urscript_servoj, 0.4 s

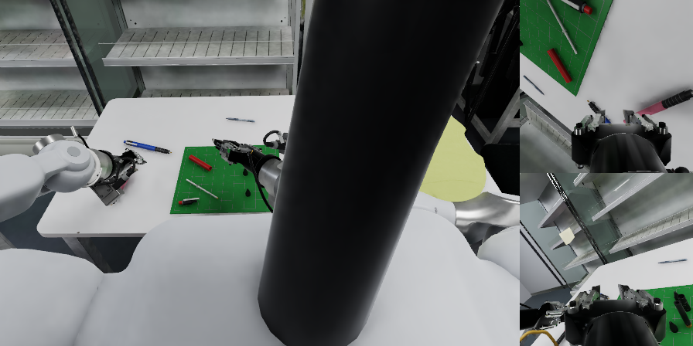R joints -14 56 -46 112 83 7 36, 535 128 152, 76 62 -19, 47 -72 -51, 31. L joints -19 -11 73 -105 43 -3 26, 567 363 49, 71 -12 -70, -36 79 -50, 32. Camera -102 29 688, 70 1 -71, -2 -100 -3
servoj([-0.2528, 0.9813, -0.8011, 1.9575, 1.4548, 0.1208, 0.6258]) # right
rq_move(164) # right
servoj([-0.3392, -0.1933, 1.2781, -1.8321, 0.7475, -0.0506, 0.4523]) # left
rq_move(163) # left

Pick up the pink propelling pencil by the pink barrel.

rq_move(162) # right
servoj([-0.4585, -0.1674, 1.2908, -1.7429, 1.3469, -0.6218, 0.2712]) # left
rq_move(159) # left
